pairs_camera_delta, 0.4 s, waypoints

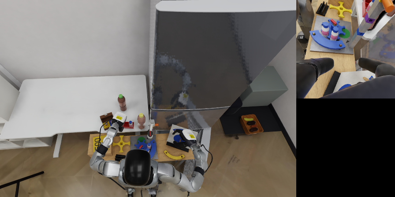R 192 288 1182, -75 21 63, -3 -96 27, 44, tips -19 93 191, -20 150 198, -18 100 111, -38 101 108, -57 105 101. L -192 201 1264, 14 45 88, 22 -88 41, 43, tips 10 93 193, 11 152 198, 12 102 112, 31 108 109, 50 113 101. Camera 1278, 2 -53 -85

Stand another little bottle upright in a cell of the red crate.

R: position x=+0 y=+0 z=+0 grip=+6 thumb thumb_x=+0 thumb_y=+1 thumb_z=+0 index index_x=+0 index_y=+0 index_z=+0 little little_x=+0 little_y=+0 little_z=+0 | L: position x=+14 y=+44 z=-22 rotation rx=-1.5 ry=+11.9 rz=+10.8 grip=+9 thumb thumb_x=+0 thumb_y=+0 thumb_z=+0 index index_x=+0 index_y=+0 index_z=+0 little little_x=+0 little_y=+0 little_z=+0
